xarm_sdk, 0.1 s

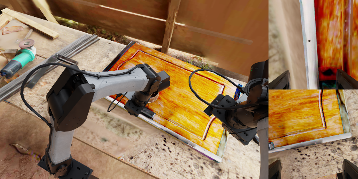R 309 -213 254, 31 4 -95, -32 -94 -15, 77. L 325 81 68, 1 24 -97, 99 -14 -2, 55. Camera 27 -60 691, 51 24 -82, 43 -90 0
right.set_servo_cartesian([309.3, -213.4, 253.9, -171.0, -16.3, -21.5])
right.set_gripper_position(666)
left.set_servo_cartesian([324.8, 81.4, 68.1, -178.7, -13.8, 81.5])
left.set_gripper_position(476)

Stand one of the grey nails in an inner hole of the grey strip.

right.set_servo_cartesian([328.2, -187.8, 224.9, -169.3, -10.2, -36.9])
right.set_gripper_position(604)
left.set_servo_cartesian([295.5, 83.1, 92.1, -176.5, -5.4, 72.2])
left.set_gripper_position(434)
